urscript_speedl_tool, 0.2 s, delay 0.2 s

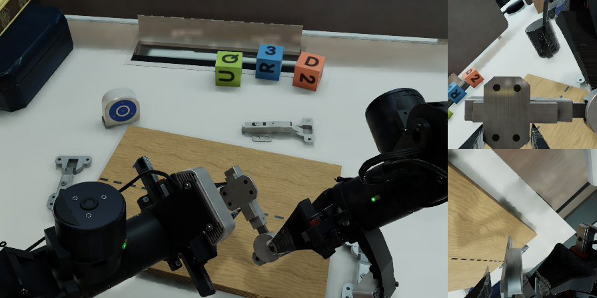R 70 474 300, -72 69 0, -53 -55 -65, 32. L 1 462 349, 77 18 61, 47 49 -73, 32. Camera 613, 0 73 69, 100 0 0

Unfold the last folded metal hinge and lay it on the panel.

speedl(in_tool([-0.039, 0.050, -0.121, 0.39, -0.02, -0.73]), a=5) # right
rq_move(149) # right
speedl(in_tool([0.006, 0.009, 0.006, -0.15, 0.04, -1.00]), a=5) # left
rq_move(255) # left
